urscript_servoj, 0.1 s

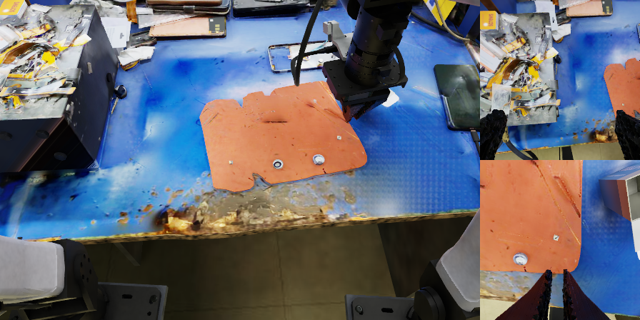R joints 16 102 76 -64 0 -1, 305 -144 79, -1 -1 -100, 27 -96 0, 13. L joints 13 76 100 -84 7 10, 275 273 318, 49 -1 -87, 0 -100 1, 94. Camera -82 -3 545, 53 6 -85, 6 -100 -3
servoj([0.2772, 1.7849, 1.3178, -1.1180, 0.0019, -0.0088]) # right
rq_move(221) # right
servoj([0.2182, 1.3351, 1.7433, -1.4675, 0.1193, 0.1728]) # left
rq_move(0) # left

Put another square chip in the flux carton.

servoj([0.2914, 1.8096, 1.2673, -1.0297, -0.0034, 0.0667]) # right
